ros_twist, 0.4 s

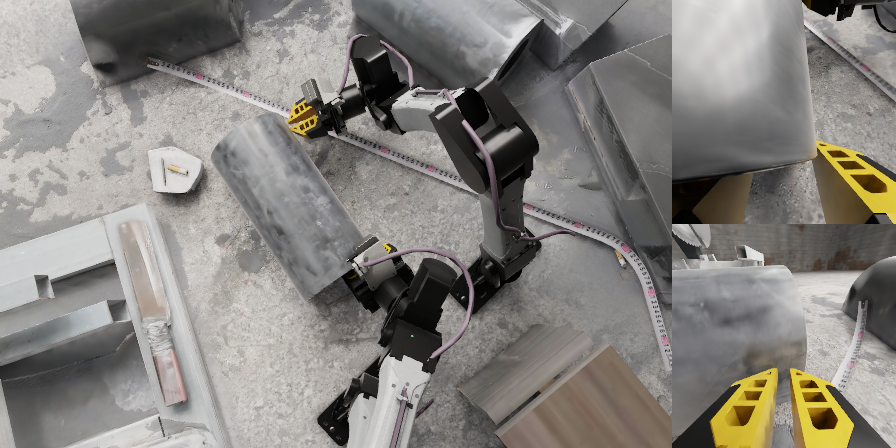R 459 -78 76, 40 90 -17, 91 -41 -2, 10. L 184 6 74, 72 -11 -69, -14 -99 1, 49. Camera 182 81 981, 10 -9 -99, -69 -72 0

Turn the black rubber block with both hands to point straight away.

right_twist: {linear: {x: 0.003, y: 0.009, z: 0.002}, angular: {x: 0.00, y: 0.00, z: 0.00}}
right_gripper: {position: 0.010}
left_twist: {linear: {x: -0.001, y: -0.020, z: 0.009}, angular: {x: 0.00, y: -0.03, z: 0.08}}
left_gripper: {position: 0.038}
